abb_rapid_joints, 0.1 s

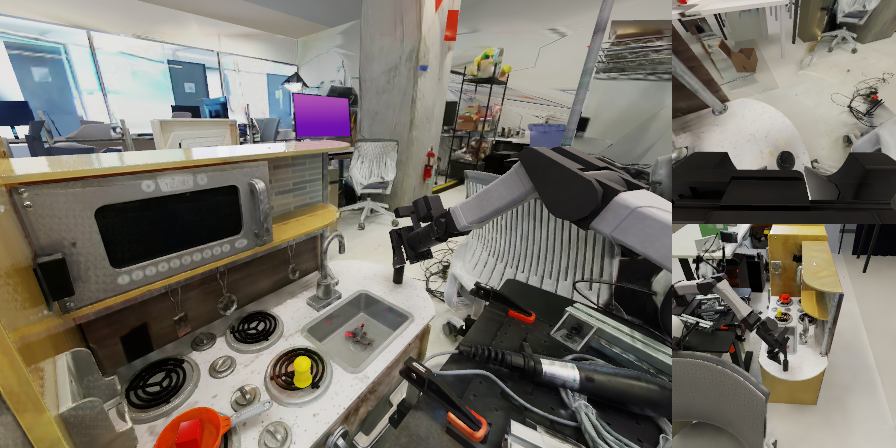R joints -22 162 119 5 0 0, 605 -243 76, 72 -29 -63, -37 -93 0, 58. Camera 228 402 481, 67 -64 -36, -69 -73 2
MoveAbsJ [-21.9,162.2,118.5,4.5,-0.2,-0.5], vmax, fine, tool0;
g_MoveTo 57.6;

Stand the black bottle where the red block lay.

MoveAbsJ [-21.8,165.8,123.5,2.9,0.1,0.1], vmax, fine, tool0;
g_MoveTo 57.5;
